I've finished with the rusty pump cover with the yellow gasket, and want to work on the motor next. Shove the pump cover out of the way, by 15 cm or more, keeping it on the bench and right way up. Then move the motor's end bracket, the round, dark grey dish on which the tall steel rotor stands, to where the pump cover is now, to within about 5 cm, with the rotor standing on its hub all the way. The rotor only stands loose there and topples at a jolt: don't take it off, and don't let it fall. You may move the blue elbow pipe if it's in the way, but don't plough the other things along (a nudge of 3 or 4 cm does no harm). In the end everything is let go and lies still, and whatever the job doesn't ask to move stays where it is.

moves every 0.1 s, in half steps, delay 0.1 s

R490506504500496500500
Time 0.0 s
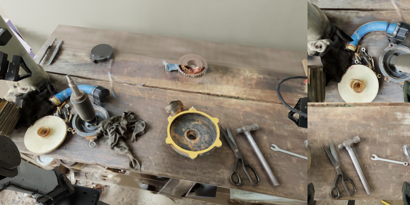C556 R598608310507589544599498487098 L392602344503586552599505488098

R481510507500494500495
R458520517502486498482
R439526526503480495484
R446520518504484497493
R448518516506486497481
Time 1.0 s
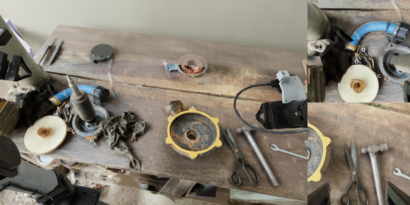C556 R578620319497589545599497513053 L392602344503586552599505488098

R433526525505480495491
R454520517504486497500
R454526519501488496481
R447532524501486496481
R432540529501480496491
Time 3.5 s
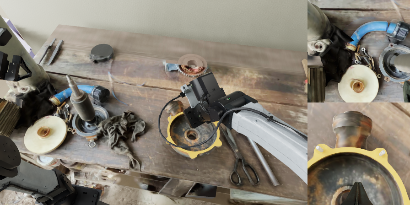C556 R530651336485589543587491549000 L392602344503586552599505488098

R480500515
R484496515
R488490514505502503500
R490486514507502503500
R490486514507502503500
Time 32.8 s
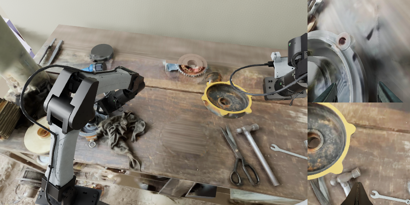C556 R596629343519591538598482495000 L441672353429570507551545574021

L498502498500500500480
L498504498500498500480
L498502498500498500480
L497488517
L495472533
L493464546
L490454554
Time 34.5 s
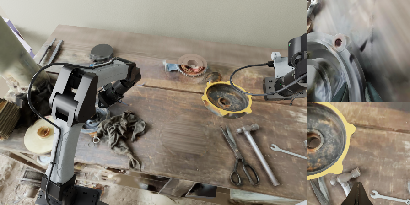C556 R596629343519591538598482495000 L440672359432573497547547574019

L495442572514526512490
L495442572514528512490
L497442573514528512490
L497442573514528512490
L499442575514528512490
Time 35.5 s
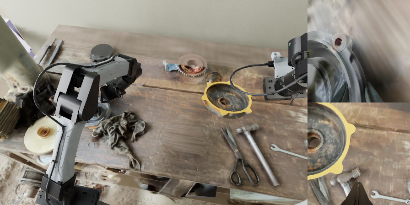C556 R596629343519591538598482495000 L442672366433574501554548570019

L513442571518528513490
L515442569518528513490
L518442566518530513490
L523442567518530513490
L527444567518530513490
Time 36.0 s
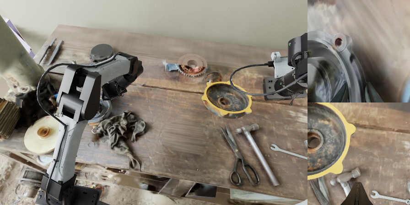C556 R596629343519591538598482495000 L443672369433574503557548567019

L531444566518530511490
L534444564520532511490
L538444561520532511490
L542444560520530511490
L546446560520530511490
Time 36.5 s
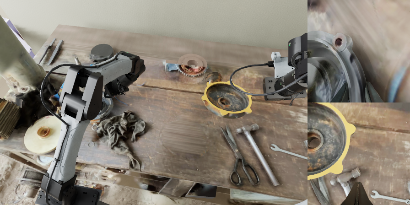C556 R596629343519591538598482495000 L445672372433574507561548563019

L549446557520530509490
L551446555520530509490
L553448553521530507490
L557448552521530507490
L558448550521530505490
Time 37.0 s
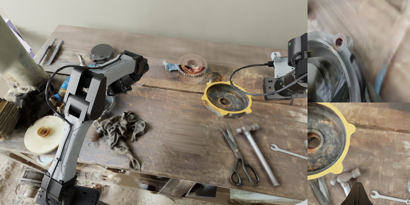C556 R596629343519591538598482495000 L448672375433573513565549558019

L562448549521530505490
L564448547521528505490
L566450546521528503490
L564450545521528503490
L561450541520526501490
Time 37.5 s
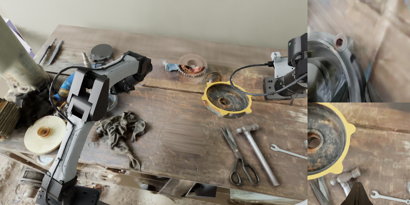C556 R596629343519591538598482495000 L451671377433572517568550554019

L547460529520524501490
L536468521520522501490
L526474514518518501490
L522478509516514500490
L517482505514512500490
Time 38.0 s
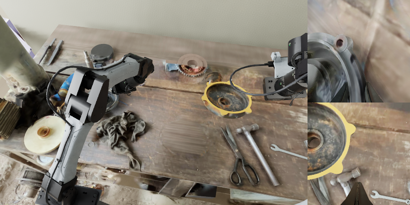C556 R596629343519591538598482495000 L452671377434571524571548551019

L514486502510510500490
L512490498508508501490
L508494497506508501490
L505498493504506501490
L505498493502506502490
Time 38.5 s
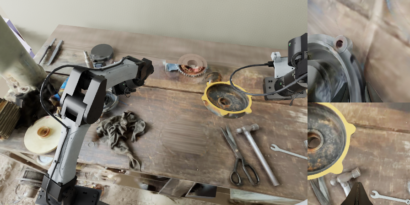C556 R596629343519591538598482495000 L452671377436571529573545551018

L505498493
L505498493
L505498493
L505498493
L505498493
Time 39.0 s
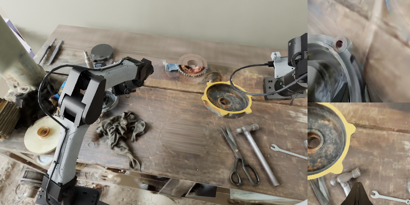C556 R596629343519591538598482495000 L452671377436571531574544551018

L505498493
L505498493
L505498495
L505500495
L505500495
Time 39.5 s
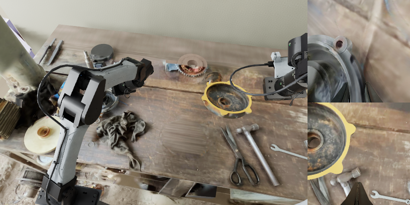C556 R596629343519591538598482495000 L452672377436571531574544551018

L505500495
L505500495
L505500495
L506498497
L505500495
L506500497
L506500497
L513486508
L521474517
L528462526
L535454533
L542450534508506497490
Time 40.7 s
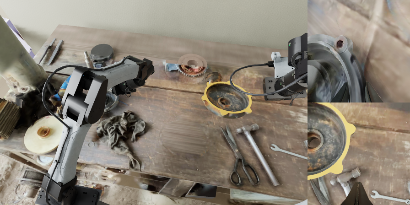C556 R596629343519591538598482495000 L452671377433570526571549551019

L544446536511508494490
L554444538513512494490
L563440541515514492490
L569440542517518491490
L573440541517522491490
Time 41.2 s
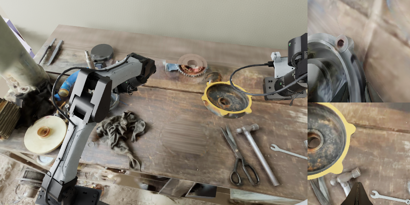C556 R596629343519591538598482495000 L454671378432570523570552550019

L575438541517526491490
L577438539517526491490
L577438539519528491490
L577436539519528491490
L577436539519528491490
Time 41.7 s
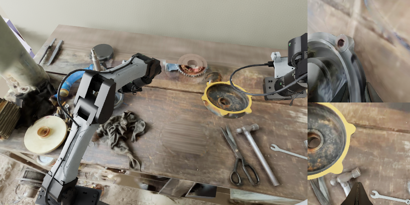C556 R596629343519591538598482495000 L460671379435570528574552543019

L577436537519528491490
L579434536519528491490
L580434536519528491490
L582434536519528489490
L582432534521528489490
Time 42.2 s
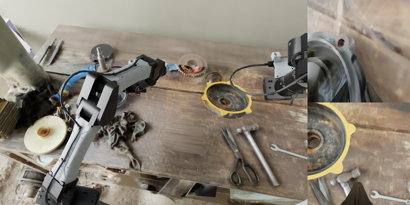C556 R596629343519591538598482495000 L465671379438571533578552534019

L584432533521530489490
L584432532521530489490
L583432528518528487490
L583432526518528487490
L582432522518528487490
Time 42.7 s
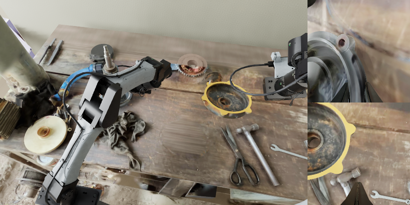C556 R596629343519591538598482495000 L471671380441571539581553526018

L584432519518528485490
L586432517518528485490
L587432513518528483490
L588432509518528483490
L590434504515528481490
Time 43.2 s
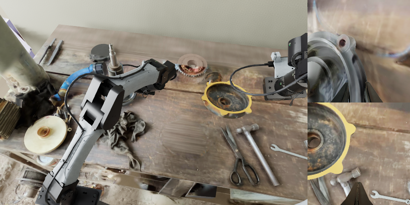C556 R596629343519591538598482495000 L475671381445569546582554518018

L591434502515530479490
L593434500513530480490
L596434495511530480490
L598434493511530478490
L600436491511530478490
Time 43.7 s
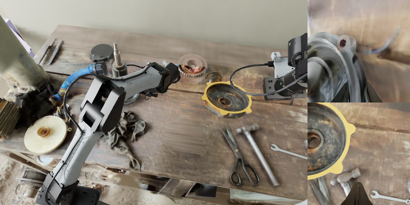C556 R596629343519591538598482495000 L480671380448568552583555510018

L601436486510532476490
L603438484508532474490
L604438482508532474490
L606438479506532475490
L606438477506532475490
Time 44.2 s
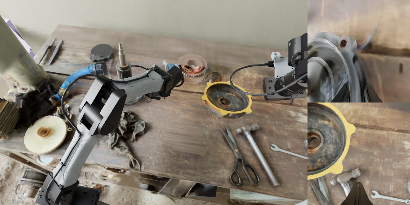C556 R596629343519591538598482495000 L485671379454568558583555501018

L607438475506532475490
L607438473506532475490
L609438473504532473490
L611438473504534473490
L610436479504532473490
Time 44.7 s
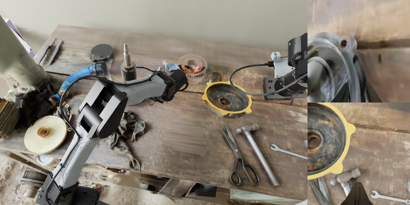C556 R596629343519591538598482495000 L489670377459567562583556494017

L609434483504532473490
L585446487504528471490
L565456490504524471490
L551462492502520473490
L542468496502516475490
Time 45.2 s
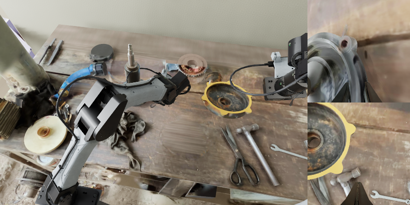C556 R596629343519591538598482495000 L492670375466567566583554488017

L536474496500514476490
L530476497499512478490
L526480498497510478490
L522484501497508480490
L518488501497506480490
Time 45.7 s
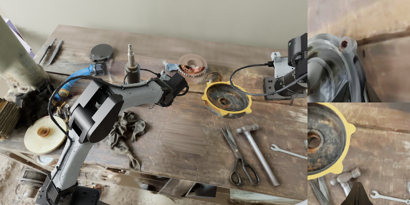C556 R596629343519591538598482495000 L492670375470567568584553486017

L512490502497506480490
L512492502495504483490
L512492502493502483490
L513492504493502483490
L513492504493502483490
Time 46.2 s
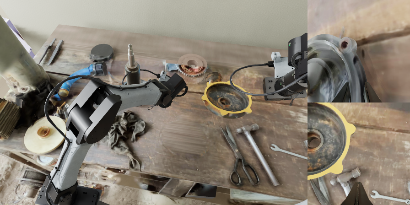C556 R596629343519591538598482495000 L492670374472567569584552485017

L513492504493502483490
L512492502493502483490
L513492504493502483490
L514492502494502485490
L514492502494502485490
L514492502494502485490
L512492502494502485490
L513492504494502485490
L516492501494502485490
L516492501494502485490
L528488500494502485490
L542486498494502485490
L555472500495502483490
L569460501498502484490
L572458497501504484490
L576454494505508483490
L578450484505512483490
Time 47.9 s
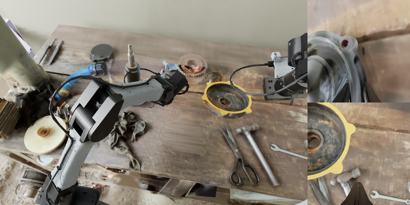C556 R596629343519591538598482495000 L492670374468570564585551486016

L585448475505516483490
L593446471507520481490
L596446469507524481490
L598446465507528483490
L601446460507530483490
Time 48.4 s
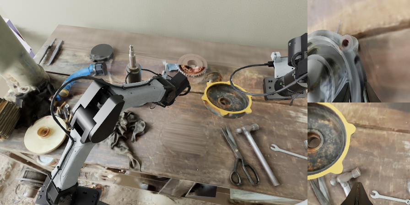C556 R596629343519591538598482495000 L494670372469570564584552483016

L602446456507534481490
L604448453505534481490
L604448453505534479490
L604448453505534479490
L604448453503534479490
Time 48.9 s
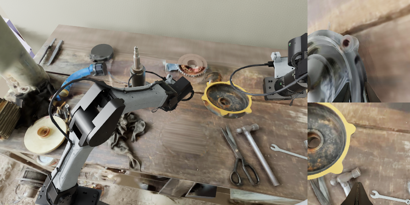C556 R596629343519591538598482495000 L498670368475569568581553475016

L604448451503534479490
L606450451503536477490
L605450449501536478490
L607450449501536478490
L609450447501536478490
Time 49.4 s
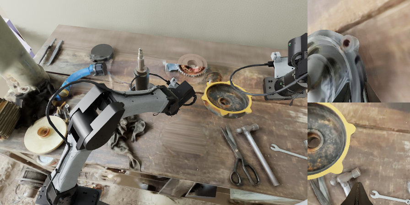C556 R596629343519591538598482495000 L501670365479569569579554470016

L609450445498536476490
L608450443498538476490
L610450442498538476490
L610450440498538476490
L610450440498536476490
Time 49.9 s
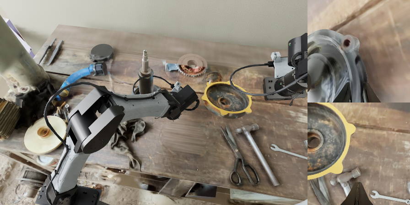C556 R596629343519591538598482495000 L504670362485569571576554463015

L610452440498536476490
L610452438496538476490
L610452436496538476490
L608452437496538476490
L607452435496538476490
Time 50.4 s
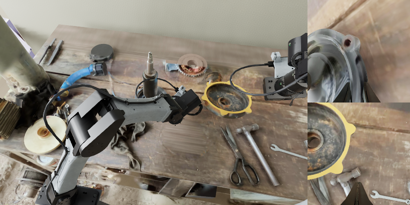C556 R596629343519591538598482495000 L508670358490569572573554458015

L609452434496538474490
L609452432496536474490
L609452431494536475490
L609452431494536475490
L608452429494536475490
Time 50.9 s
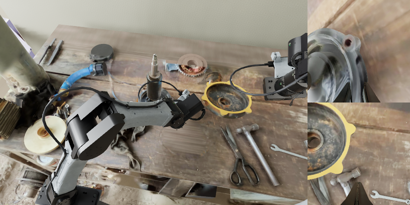C556 R596629343519591538598482495000 L512670354494569572570554453015

L606452429494538475490
L606452427494538475490
L606452427494538475490
L606452425492536475490
L606452425492536475490
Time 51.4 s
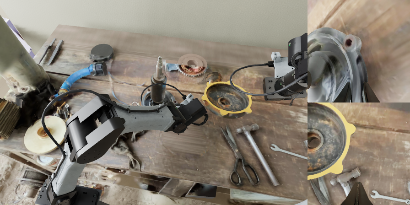C556 R596629343519591538598482495000 L515669351498569572567554450014

L605452423492536475490
L605452423492536475490
L604452425492536475490
L602452427492534475490
L582462443492532475490
